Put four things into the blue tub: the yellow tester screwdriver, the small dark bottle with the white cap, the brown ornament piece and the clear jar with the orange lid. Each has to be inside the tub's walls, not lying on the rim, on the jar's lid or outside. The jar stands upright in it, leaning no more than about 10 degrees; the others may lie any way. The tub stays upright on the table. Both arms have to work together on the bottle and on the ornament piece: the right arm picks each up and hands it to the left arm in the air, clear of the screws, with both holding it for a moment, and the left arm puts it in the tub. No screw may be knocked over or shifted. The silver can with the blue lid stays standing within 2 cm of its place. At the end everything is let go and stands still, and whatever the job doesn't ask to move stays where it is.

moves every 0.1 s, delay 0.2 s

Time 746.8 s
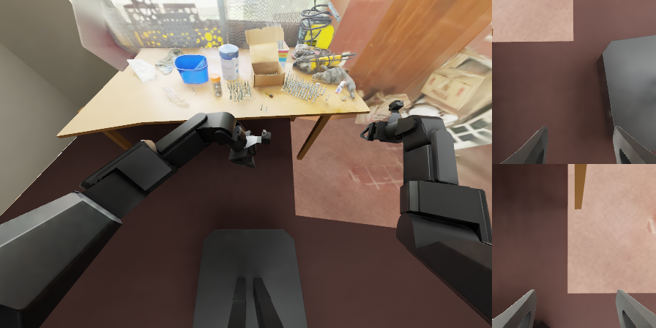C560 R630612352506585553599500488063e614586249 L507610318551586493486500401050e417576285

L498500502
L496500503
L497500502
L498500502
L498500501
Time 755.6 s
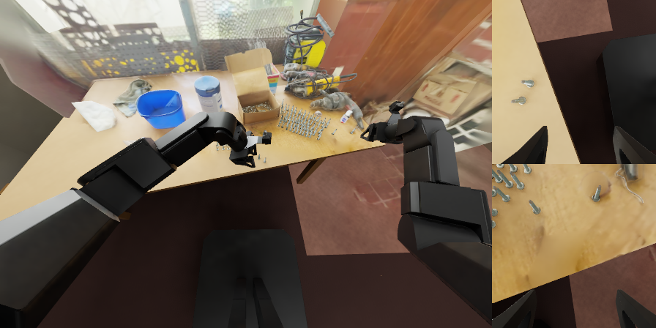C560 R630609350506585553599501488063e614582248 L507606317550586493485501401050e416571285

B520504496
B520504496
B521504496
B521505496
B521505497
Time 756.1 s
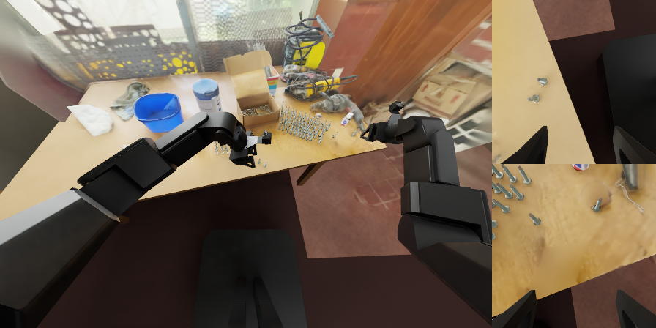C560 R633613349507585553599501487063e616585247 L510609317550586493484501401050e418575286

B521505497
B520505496
B520504496
B520504496
B520504496
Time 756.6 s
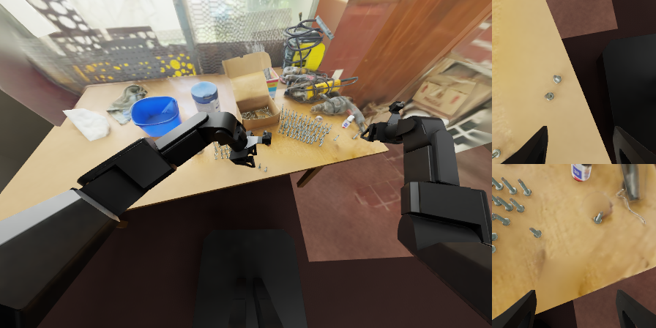C560 R635613350506585553599501487063e618585248 L511609318550586493485501401050e420575287

B520505496
B521505496
B521505497
B521505497
B521505496
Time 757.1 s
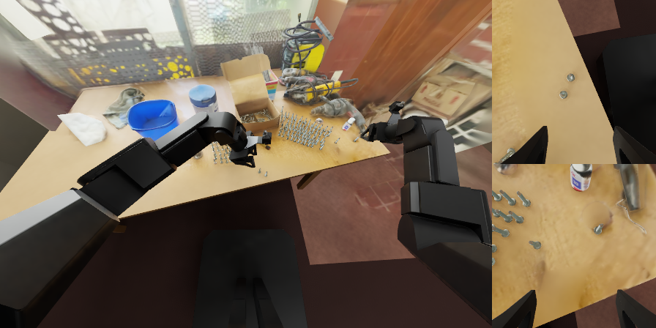C560 R633612348507585552599501486063e615585246 L509609317550586493484501401050e418574286

B520505496
B520504496
B520504496
B520504496
B520504496
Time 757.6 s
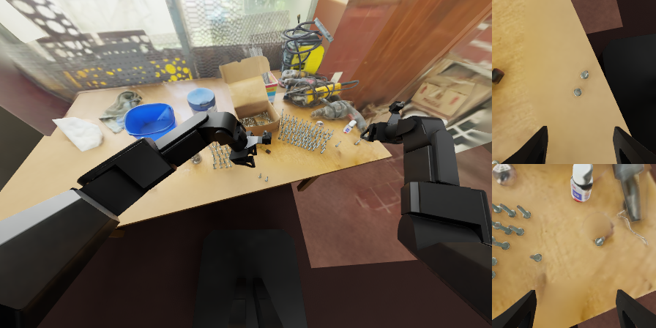C560 R626611351506585553599501488063e610583249 L503608317550586493486501401050e412573285

B521505496
B521505497
B521505497
B521505496
B520504496
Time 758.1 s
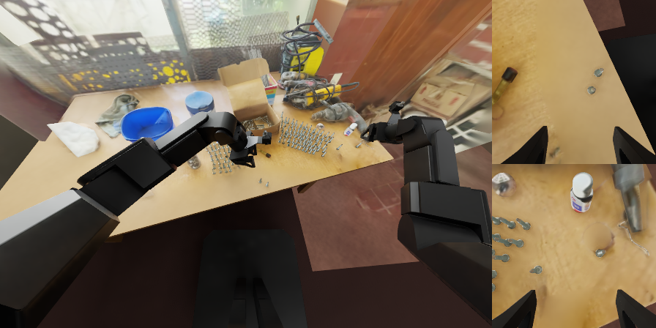C560 R631610349506585553599501488063e614583247 L508607316550586493485501401050e417572285

B520504496
B520504496
B520504496
B521504497
B521504497
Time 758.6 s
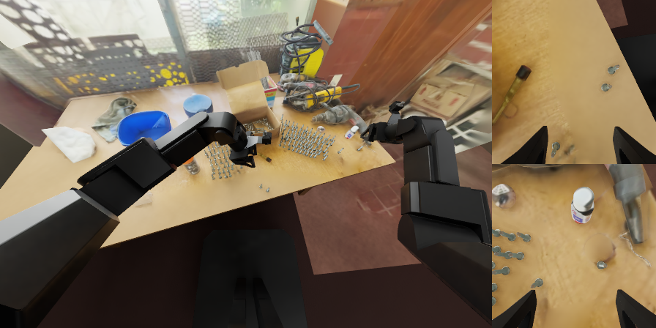C560 R631612350506585553599501488063e615584248 L508609316550586494486501401050e417574284

B521504496
B521504496
B521504496
B520504496
B520504496
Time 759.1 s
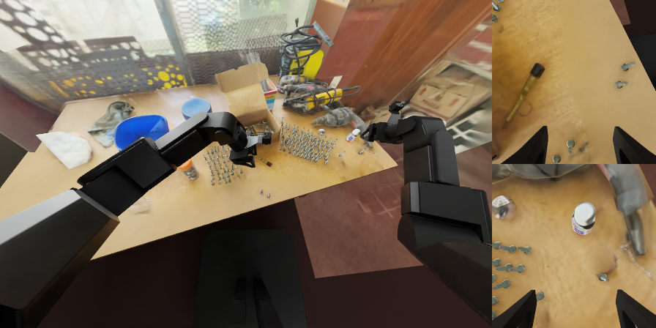C559 R631610350506585553599501487063e614583248 L507607317550586493485501401050e416572286

B520504496
B520504496
B521504497
B521504497
B521504496
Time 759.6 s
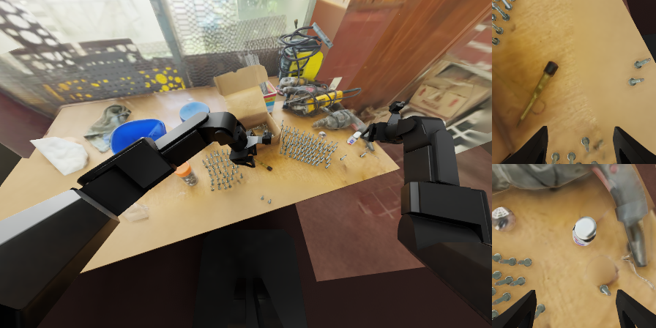C560 R631608350506585553599501487063e614581248 L508605318550586493485501401050e417570286

B521503496
B521503496
B521503496
B521503496
B521503496
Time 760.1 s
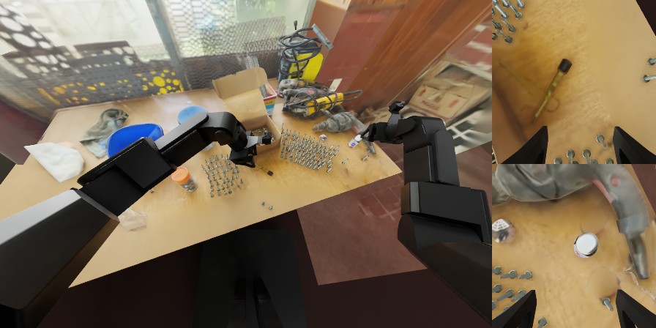C559 R631611351507585553599501487063e614583249 L508608319550586493484501401050e416573288

B521503496
B520503497
B520504497
B520504496
B521504496
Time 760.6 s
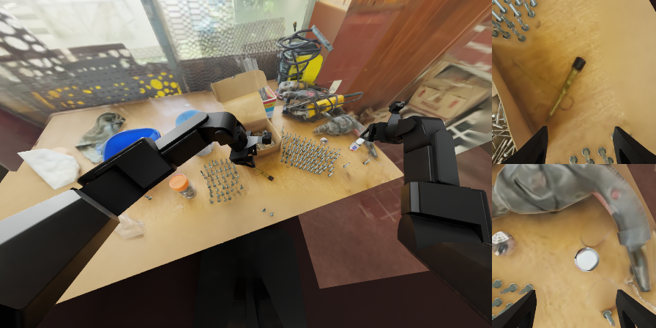C560 R634613350506585553599501487063e617585248 L511609317550586493485501401050e420574286

B516503497
B511501498
B506500500
hold
hold
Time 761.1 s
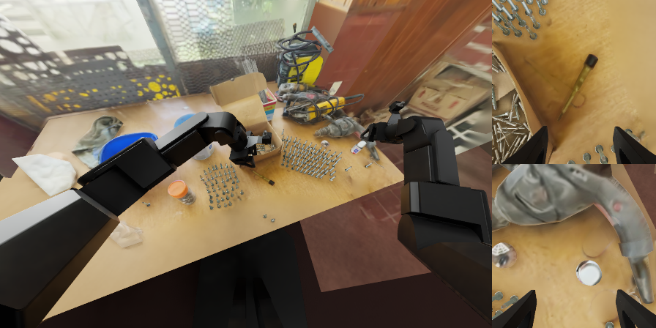C560 R632611351506585553599501487063e615584249 L509608318550586493485501401050e418573287

hold
R504511501 L504505499501503503500
R508521503 L507511498502506505500
R511535502 L512516497503510508500
R512541503497501499500 L516519495503511509500e522489521
R509530504 L513515497502508507500e517487519
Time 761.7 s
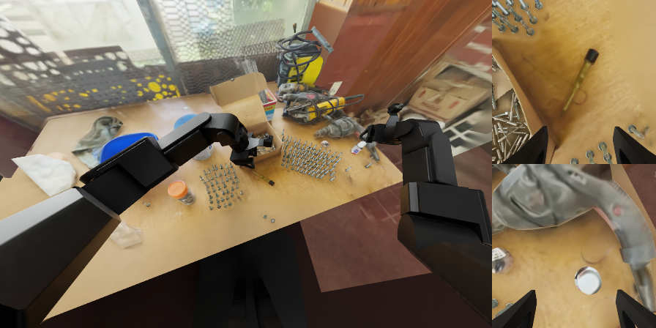C560 R633618350506584555599501488063e615584247 L509612315544590492478502402050e420572287

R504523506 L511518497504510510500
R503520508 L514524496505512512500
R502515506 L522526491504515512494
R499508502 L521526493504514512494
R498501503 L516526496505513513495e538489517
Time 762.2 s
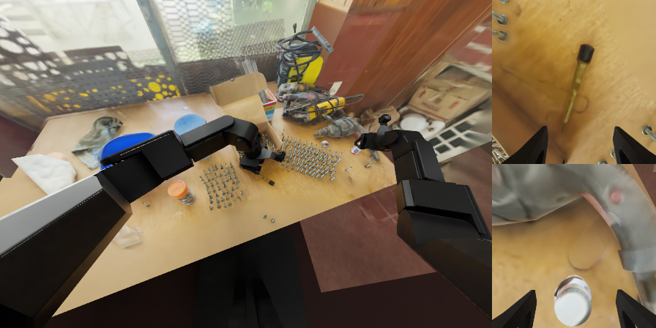C560 R637629351508585553599499486063e615583249 L516622312526596492458504409048e431569294

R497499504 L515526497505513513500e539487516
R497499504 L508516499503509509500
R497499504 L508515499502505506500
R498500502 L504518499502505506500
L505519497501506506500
